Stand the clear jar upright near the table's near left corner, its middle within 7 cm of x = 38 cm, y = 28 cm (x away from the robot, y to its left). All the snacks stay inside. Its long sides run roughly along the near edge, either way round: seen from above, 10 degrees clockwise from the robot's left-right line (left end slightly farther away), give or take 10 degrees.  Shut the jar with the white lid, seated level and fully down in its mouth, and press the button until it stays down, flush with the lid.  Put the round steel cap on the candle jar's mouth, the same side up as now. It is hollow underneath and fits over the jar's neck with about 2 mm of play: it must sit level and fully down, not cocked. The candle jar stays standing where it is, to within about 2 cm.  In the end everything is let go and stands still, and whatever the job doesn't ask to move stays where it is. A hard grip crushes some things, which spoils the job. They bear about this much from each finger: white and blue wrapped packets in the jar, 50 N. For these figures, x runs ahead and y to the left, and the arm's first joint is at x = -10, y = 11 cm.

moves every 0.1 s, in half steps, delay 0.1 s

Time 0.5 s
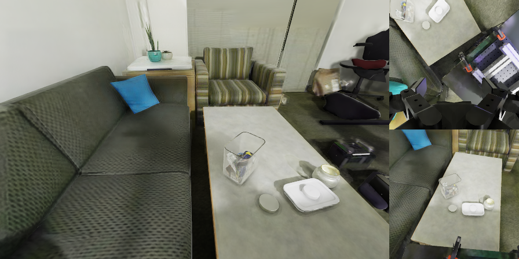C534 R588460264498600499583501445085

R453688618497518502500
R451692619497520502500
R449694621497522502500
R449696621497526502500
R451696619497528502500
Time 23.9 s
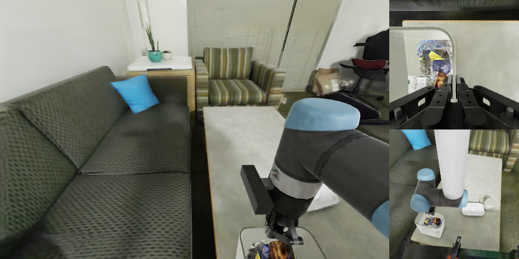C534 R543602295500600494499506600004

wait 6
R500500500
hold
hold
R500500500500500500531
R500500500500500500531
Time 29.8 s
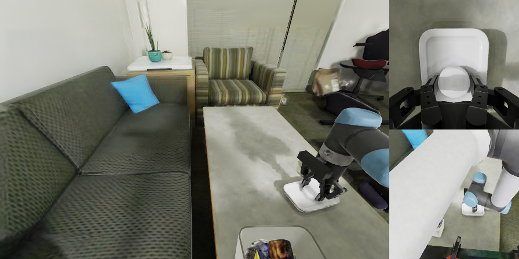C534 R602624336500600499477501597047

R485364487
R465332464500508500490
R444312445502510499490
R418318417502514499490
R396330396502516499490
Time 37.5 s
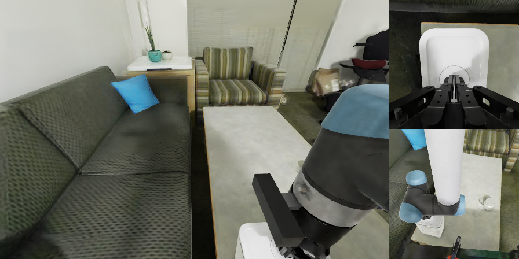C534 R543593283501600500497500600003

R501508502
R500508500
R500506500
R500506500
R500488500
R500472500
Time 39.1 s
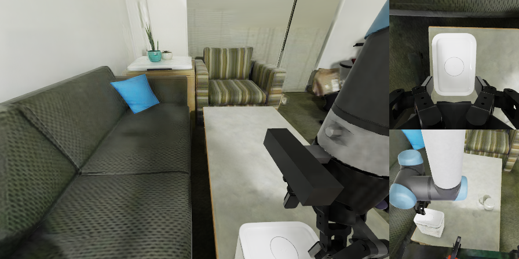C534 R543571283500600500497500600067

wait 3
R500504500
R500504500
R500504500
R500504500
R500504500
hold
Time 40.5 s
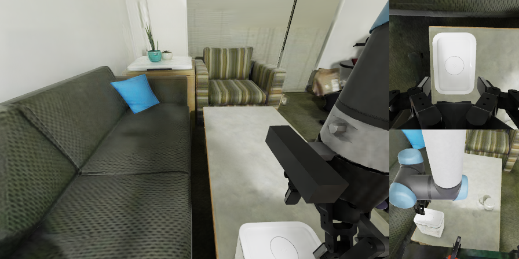C534 R543570283500600500497500600072

hold
hold
hold
hold
hold
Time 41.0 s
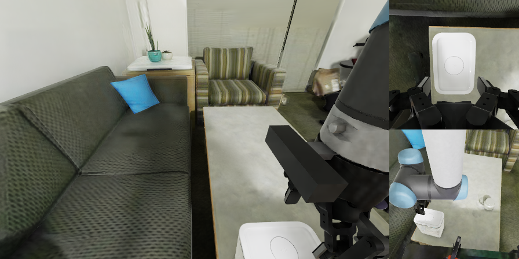C534 R543570283500600500497500600072

hold
hold
hold
hold
hold
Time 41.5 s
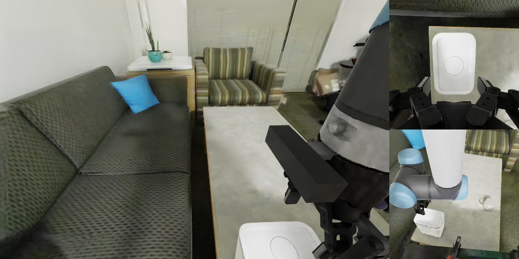C534 R543570283500600500497500600072

done
